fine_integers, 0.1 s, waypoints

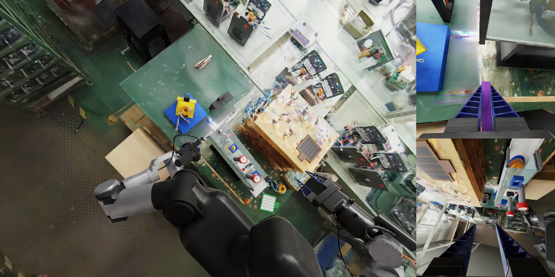R 363 -88 444, 17 69 -70, -98 7 -17, 48. L 171 274 61, 60 -12 -79, -2 -99 14, 18. Camera 75 312 1058, 18 -4 -98, 71 -68 16
36336,-8818,44380,-17071,17059,5184,4803,17128,27433,6093,28515,339,9457,1789

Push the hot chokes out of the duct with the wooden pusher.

36334,-8802,44365,-17055,17067,5200,4672,17332,29329,7662,28097,606,8546,0
